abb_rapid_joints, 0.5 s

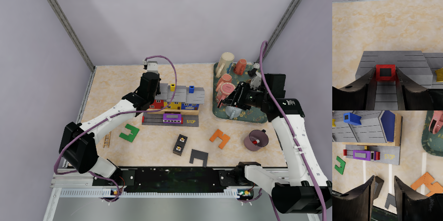R joints 0 62 67 -49 -23 22, 283 -227 248, 66 40 -64, -1 -84 -54, 28. L joints -36 89 67 -6 -30 -14, 416 108 214, 92 -5 -39, -5 -100 0, 24. Camera -110 21 863, 50 3 -87, 0 -100 -3
T_ROB_R: MoveAbsJ [-0.2,62.3,66.8,-48.8,-23.2,22.0], vmax, fine, tool0;
T_ROB_R: g_MoveTo 28.2;
T_ROB_L: MoveAbsJ [-35.9,88.6,67.4,-5.6,-29.7,-13.5], vmax, fine, tool0;
T_ROB_L: g_MoveTo 24.0;

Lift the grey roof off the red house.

T_ROB_R: g_MoveTo 27.9;
T_ROB_L: MoveAbsJ [-36.3,80.7,76.2,-10.5,-30.5,-13.5], vmax, fine, tool0;
T_ROB_L: g_MoveTo 0.0;
